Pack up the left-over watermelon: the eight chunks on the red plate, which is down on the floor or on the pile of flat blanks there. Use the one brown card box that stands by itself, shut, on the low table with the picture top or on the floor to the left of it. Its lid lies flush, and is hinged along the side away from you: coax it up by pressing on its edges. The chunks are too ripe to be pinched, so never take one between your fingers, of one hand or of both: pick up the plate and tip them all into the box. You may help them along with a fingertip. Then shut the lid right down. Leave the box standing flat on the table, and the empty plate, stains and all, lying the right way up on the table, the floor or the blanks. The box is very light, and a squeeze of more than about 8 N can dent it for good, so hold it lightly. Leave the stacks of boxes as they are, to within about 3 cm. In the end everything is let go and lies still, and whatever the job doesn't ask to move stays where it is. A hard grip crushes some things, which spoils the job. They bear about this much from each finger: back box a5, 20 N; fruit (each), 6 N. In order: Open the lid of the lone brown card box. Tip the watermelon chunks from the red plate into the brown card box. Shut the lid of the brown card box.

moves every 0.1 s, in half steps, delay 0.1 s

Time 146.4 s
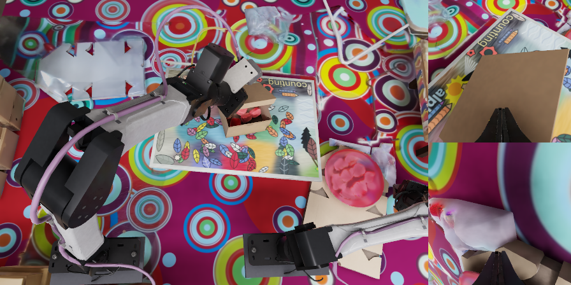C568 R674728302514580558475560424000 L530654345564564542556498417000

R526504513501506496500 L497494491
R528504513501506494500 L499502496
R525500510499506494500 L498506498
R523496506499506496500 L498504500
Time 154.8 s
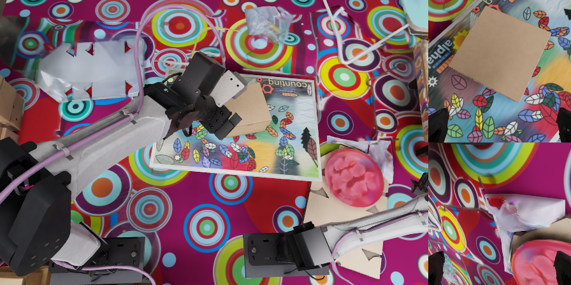C568 R677700310517580558474560424089 L517651332549578540564500423089

done
